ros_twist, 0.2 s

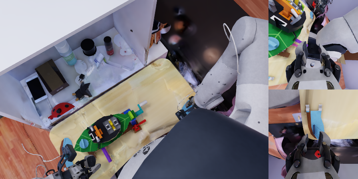R 163 -346 46, 0 2 -100, 100 -5 0, 33. L 207 178 175, -10 -93 -35, -75 -15 64, 37. Camera 131 39 1150, 25 -17 -95, -57 -82 0

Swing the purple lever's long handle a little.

right_twist: {linear: {x: -0.003, y: -0.002, z: 0.002}, angular: {x: -0.01, y: 0.01, z: 0.00}}
right_gripper: {position: 0.034}
left_twist: {linear: {x: -0.030, y: 0.016, z: -0.048}, angular: {x: 0.06, y: 0.46, z: 0.53}}
left_gripper: {position: 0.038}
